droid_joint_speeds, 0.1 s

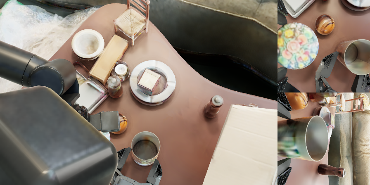R joints 10 -17 63 -68 -13 -34 -52, 259 -44 54, 94 8 -34, 9 -100 0, 81. L joints -55 47 -93 -124 106 61 56, 198 112 138, 6 -9 -99, -84 -54 0, 82. Camera 86 -119 1135, 30 16 -94, 48 -88 0

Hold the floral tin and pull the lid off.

[0.00, 0.00, 0.00, 0.00, 0.00, 0.00, 0.00, 0.21, 0.29, 0.10, -0.09, 0.23, -0.61, -0.25, -0.43, 0.21]
